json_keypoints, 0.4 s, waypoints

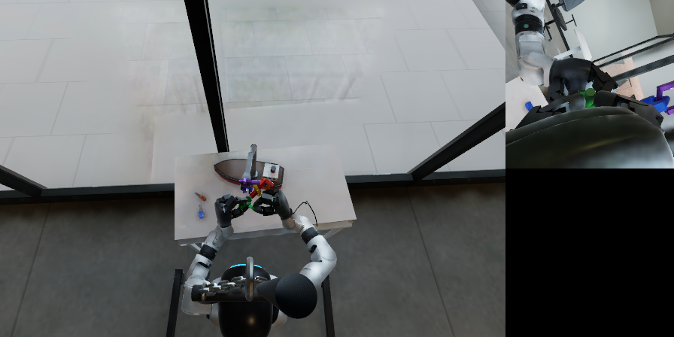R 281 -28 242, -13 99 -3, 37 7 93, 9, tips -28 78 129, -22 88 127, -57 44 58. L 300 0 227, 34 -92 17, 26 27 93, 24, tips 23 62 121, 23 90 125, 50 34 46. Camera 26 -8 1100, 42 -2 -91, -2 -100 1
{"right": {"points": [296.0, -147.4, 245.0, 275.3, -29.5, 228.0, 286.1, -27.4, 255.3], "thumb": [-27.8, 77.8, 129.3], "index": [-22.1, 88.3, 126.6], "middle": [-57.2, 43.9, 57.7]}, "left": {"points": [258.6, 111.1, 206.7, 305.8, 6.2, 247.2, 294.1, -5.6, 206.3], "thumb": [22.7, 61.8, 121.3], "index": [22.7, 89.5, 125.2], "middle": [49.7, 34.2, 46.3]}}

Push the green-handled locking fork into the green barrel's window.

{"right": {"points": [298.7, -144.6, 242.5, 280.7, -26.1, 230.0, 288.2, -24.7, 248.5], "index": [-22.3, 88.7, 126.8]}, "left": {"points": [260.4, 113.7, 207.1, 304.7, 5.4, 235.5, 299.5, 0.3, 216.9], "index": [22.9, 90.1, 125.4]}}
